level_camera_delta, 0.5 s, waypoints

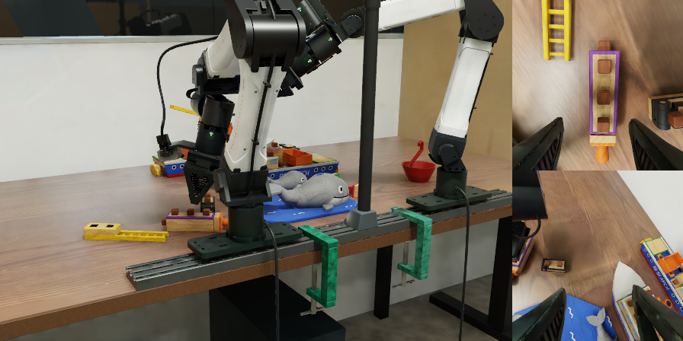R 7 112 1183, -81 58 13, -8 -32 95, 54. L -116 301 1017, -25 97 -2, 5 3 100, 55. Camera 379, 0 24 97, 100 0 0

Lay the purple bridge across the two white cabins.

R500500500500500500499 L486556507503500500499
